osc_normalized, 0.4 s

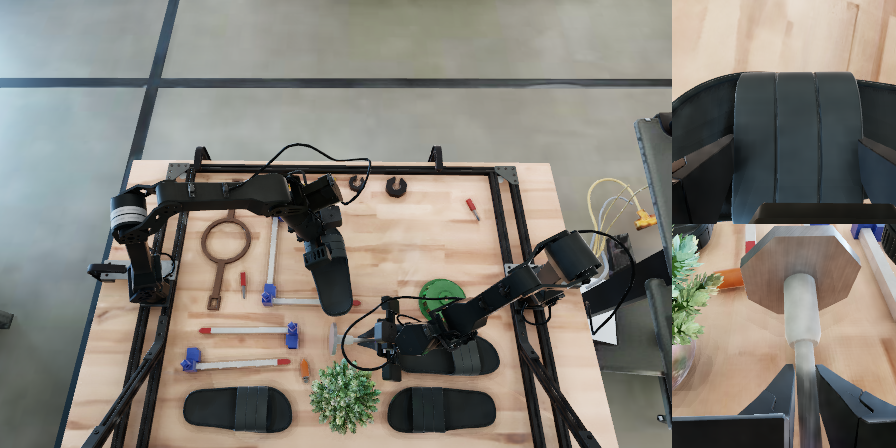R -116 -48 48, 2 82 -57, 100 -2 1, 10. L 84 41 129, -12 -40 -91, -96 -20 21, 62. Camera -294 14 1054, 43 0 -90, 1 -100 0

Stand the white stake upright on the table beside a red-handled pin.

[0.002, -0.001, 0.064, 0.000, 0.000, 0.000, 1.00, 0.000, 0.000, 0.000, 0.000, 0.000, 0.000, 0.46]
